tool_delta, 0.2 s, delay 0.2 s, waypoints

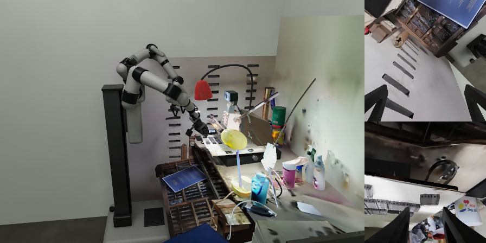R 154 734 1752, 46 86 22, -45 1 89, 38. L -23 647 1942, 0 100 2, -60 1 -80, 89. Camera 872, 0 34 94, 100 0 0

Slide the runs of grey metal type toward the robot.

R502503513499501500495
